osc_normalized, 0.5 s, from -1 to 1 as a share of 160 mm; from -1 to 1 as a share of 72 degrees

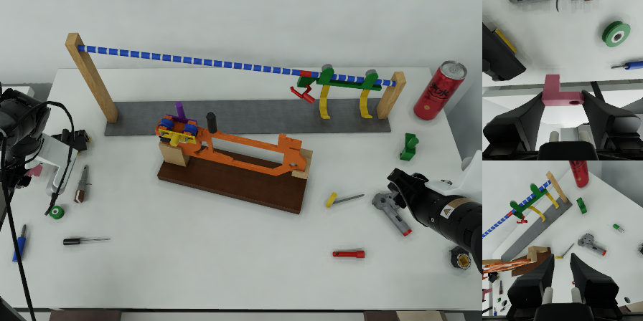R 247 -259 174, 65 10 -75, -42 -77 -47, 26. L 343 459 65, 1 50 -87, -100 4 2, 60. Camera -4 -7 705, 50 2 -87, 1 -100 -1

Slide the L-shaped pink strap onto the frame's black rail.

[0.000, 0.000, 0.000, 0.000, 0.000, 0.000, 0.41, 0.004, 0.001, 0.000, -0.001, -0.001, -0.003, -0.09]
